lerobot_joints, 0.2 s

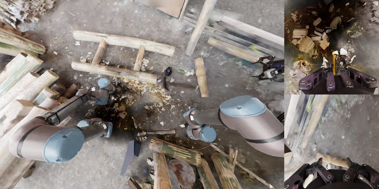R joints 34 -90 91 -94 -70 206, 466 -761 325, 31 17 -94, -94 -12 -33, 88. L joints -94 -88 -142 -44 83 -330, 308 284 5, -8 -12 -99, 54 83 -14, 16. Camera 82 7 969, 25 3 -97, 5 -100 -2
{"right_j1.pos": 33.5, "right_j2.pos": -90.1, "right_j3.pos": 91.5, "right_j4.pos": -93.6, "right_j5.pos": -69.6, "right_j6.pos": 206.4, "right_grip.pos": 100, "left_j1.pos": -93.7, "left_j2.pos": -88.3, "left_j3.pos": -141.9, "left_j4.pos": -44.0, "left_j5.pos": 83.2, "left_j6.pos": -329.7, "left_grip.pos": 18}

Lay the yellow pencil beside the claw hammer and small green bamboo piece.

{"right_j1.pos": 33.5, "right_j2.pos": -90.1, "right_j3.pos": 91.5, "right_j4.pos": -93.6, "right_j5.pos": -69.6, "right_j6.pos": 206.4, "right_grip.pos": 100, "left_j1.pos": -93.7, "left_j2.pos": -88.6, "left_j3.pos": -142.1, "left_j4.pos": -43.6, "left_j5.pos": 83.1, "left_j6.pos": -329.7, "left_grip.pos": 17}
